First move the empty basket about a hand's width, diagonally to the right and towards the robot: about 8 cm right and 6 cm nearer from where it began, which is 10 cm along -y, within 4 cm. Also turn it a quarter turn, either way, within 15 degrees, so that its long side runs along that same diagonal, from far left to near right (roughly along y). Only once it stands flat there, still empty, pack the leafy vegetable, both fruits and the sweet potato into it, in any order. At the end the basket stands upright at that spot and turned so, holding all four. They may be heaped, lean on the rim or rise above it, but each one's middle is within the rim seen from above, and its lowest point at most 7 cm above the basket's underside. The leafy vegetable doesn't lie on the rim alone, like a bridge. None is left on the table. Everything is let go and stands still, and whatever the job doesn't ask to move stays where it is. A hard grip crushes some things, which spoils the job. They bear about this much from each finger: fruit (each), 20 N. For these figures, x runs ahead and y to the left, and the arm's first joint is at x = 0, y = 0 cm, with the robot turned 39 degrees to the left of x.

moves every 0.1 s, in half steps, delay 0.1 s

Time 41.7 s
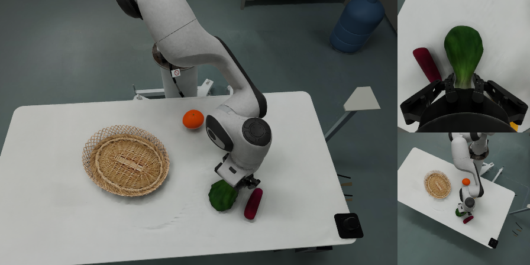C563 R538722317500600499430501572048e479603405

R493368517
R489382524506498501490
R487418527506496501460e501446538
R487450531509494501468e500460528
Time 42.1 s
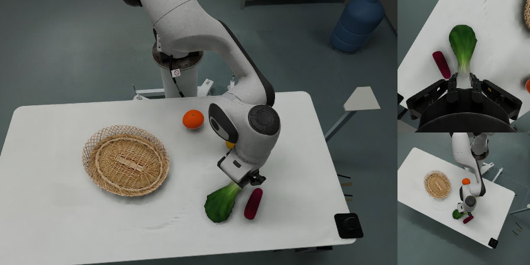C563 R539708315500600497431503573028e478598408

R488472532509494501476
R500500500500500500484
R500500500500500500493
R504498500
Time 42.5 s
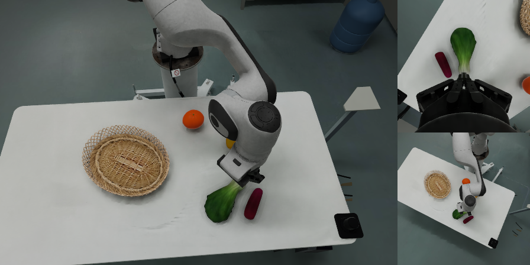C563 R538706314500600496431503573001e479596409

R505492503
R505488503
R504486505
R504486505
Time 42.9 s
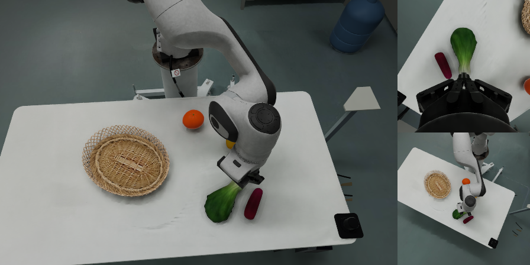C563 R538707314500600496431503573001e479597409

R503488506
R503488506
R500490507
R499490506
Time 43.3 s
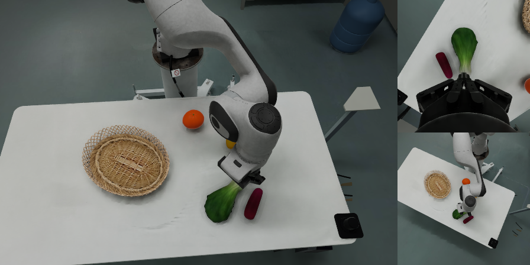C563 R539706314501600496432503573001e480597409

R498492508
R496494507
R496498507
R495500509
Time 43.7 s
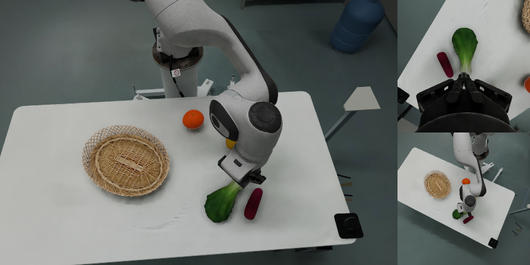C563 R539705314501600496432504573001e480596409

R495502509
R495502509
R496502507
R495500504
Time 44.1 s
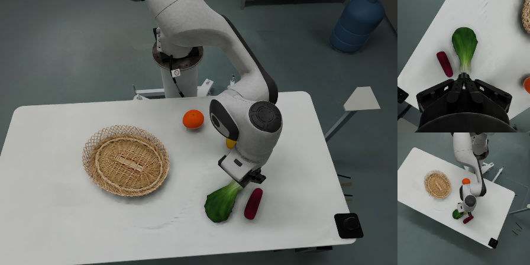C563 R539705314501600496431504572001e480596409

R496498502
R497498501
hold
hold
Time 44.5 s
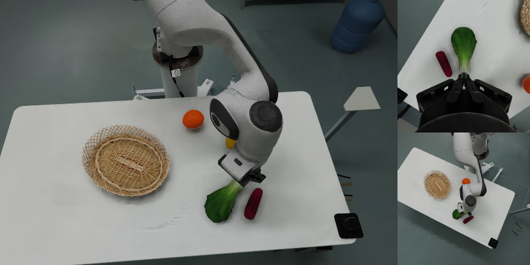C563 R539705315501600497431503572001e480596410

hold
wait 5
R493502492500498500540
R484502484500498500540
R475508474503496499540
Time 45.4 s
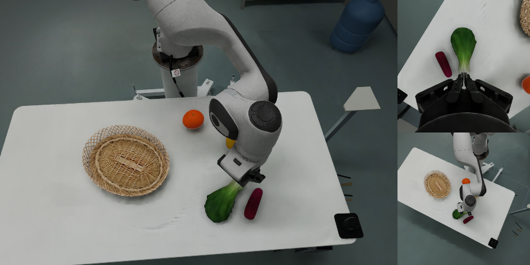C563 R538705315501600497431503572008e479595410

R471516467503494499540
R478530466504494500540
R487544467505492499540
R500554472505492499540
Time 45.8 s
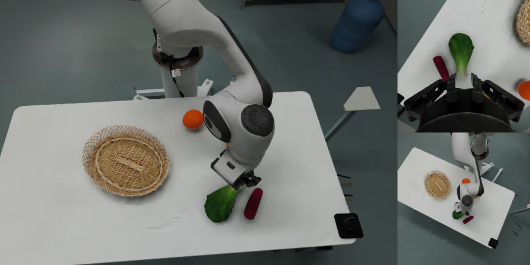C563 R533706313500600498429501571043e478596409

R505560475505492499538
R508562477504494498529
R509562475503496499521
R509566475500496500512
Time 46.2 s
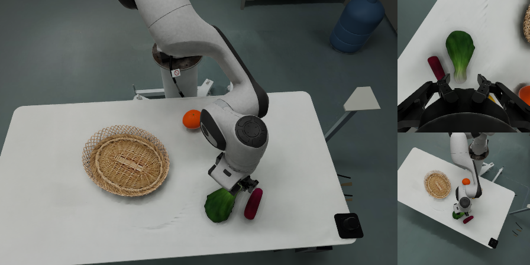C563 R532712313501600501427500569077e477600407

R510568474
R511564472
R512558468495498501500
R511544465493498500460
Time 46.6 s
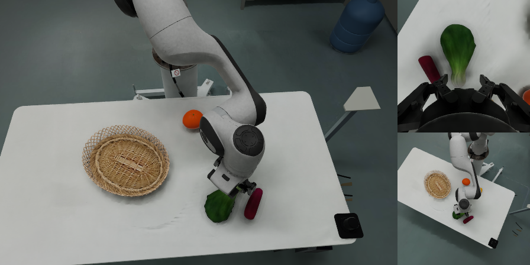C563 R532719314501600504427498568085e478604404

R511532465490498501460
R511522465490498501460
R510518467490498501460
R509518468492500502460
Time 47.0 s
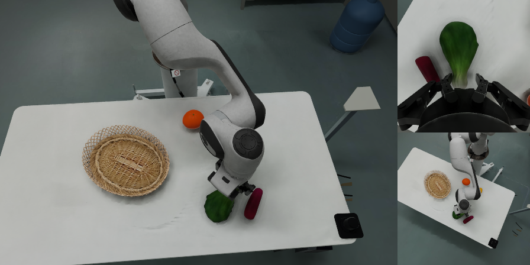C563 R533722314501600504427498568059e478606403

R507520472493500500460
R507520476495500501460
R505520482496502500461
R504518489498502499462
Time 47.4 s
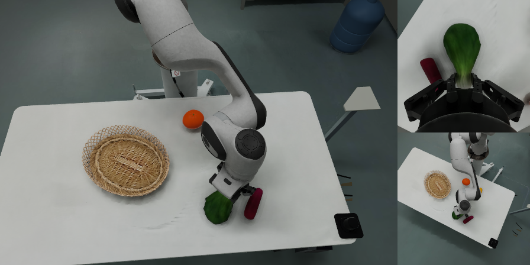C563 R533722311500600501426499567038e479607403

R504520493498502499462
R503506495
R502494497
R502466497
R502438497
R501404498
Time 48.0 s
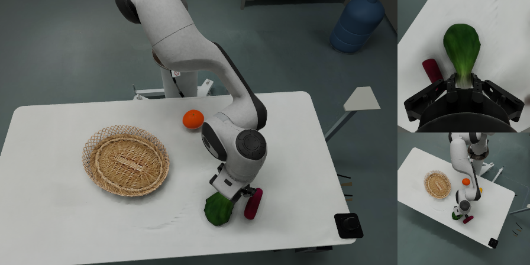C563 R534721310500600500426500567038e479607403

R501376503
R496378511e503434539
R495390518e504438537
R493424524506500501490
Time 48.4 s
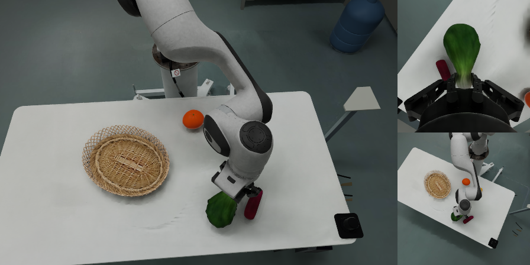C563 R534709307501600498427502568038e479603405

R494454527508498502490
R496476528509498501490
R498484527507498500490
R499484525507498500490
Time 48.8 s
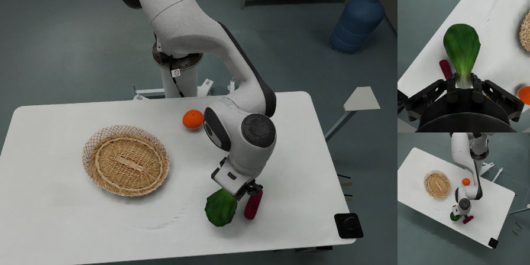C563 R534704307500600498427502568038e480600407

R498484524507498500490
R497484521
R497484517
R498486512
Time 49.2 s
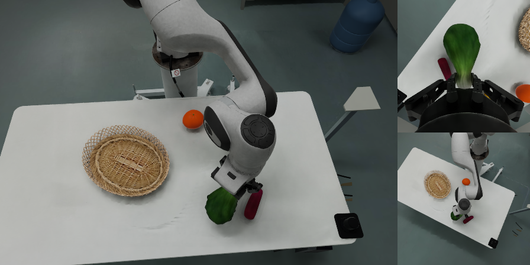C563 R534703309501600501426500568037e480599407

R498492508
R498498503
hold
R498504499
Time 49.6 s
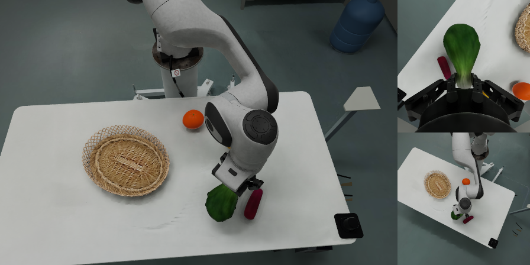C563 R534701310500600501426499567037e480597408

R497504498
R499502497
R502500497
R505500496
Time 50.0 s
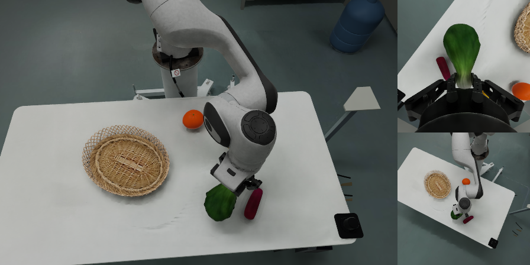C563 R533701310500600501426499567037e480597409

R506500497
R504502498
R502502497
R500502496
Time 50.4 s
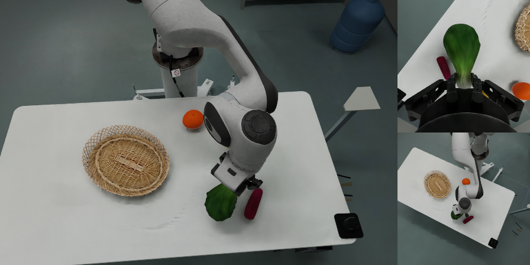C563 R533701310500600501426499567037e479597409

R500502496
R490502501498498499490
R480500507498494499490
R455498518498486499490
R433496528498480499490
R402490543497466501490
R380486556496456502490
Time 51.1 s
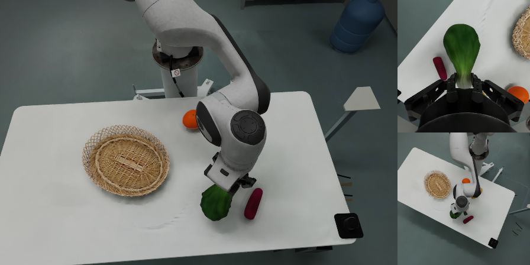C563 R528702312501600502421500562037e475595410

R365482566495444501490
R359482574495436501490
R359484578494428503490
R360488579494424503490e461430588
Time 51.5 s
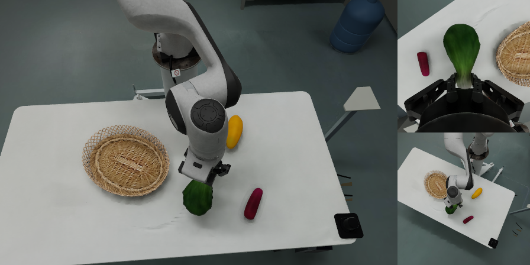C563 R508700319502600502407501538037e465588418

R365490579495422504490e472436585
R368492577495422504490
R371492576496422502490
R370492573495422501490
